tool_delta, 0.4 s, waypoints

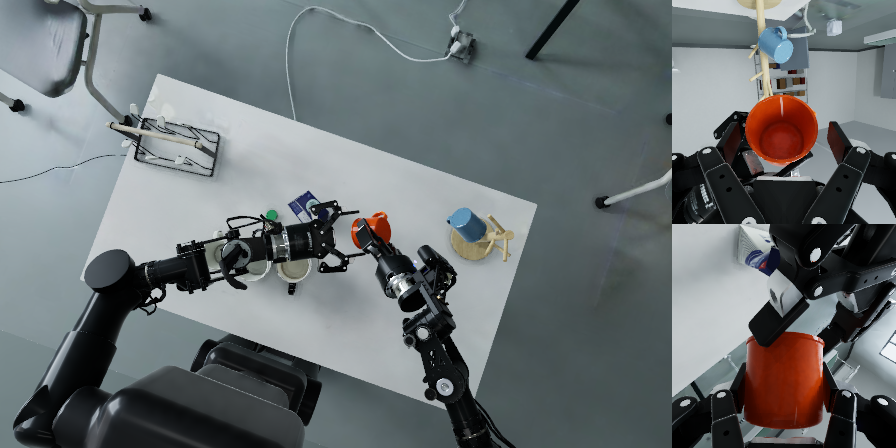R 74 939 48, -30 68 67, -63 -67 39, 64. L 54 947 42, 96 22 15, -14 -6 99, 86. Camera 1208, 0 100 6, 100 0 0

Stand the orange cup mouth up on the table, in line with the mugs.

R500500500500500500485 L497498511500500500464
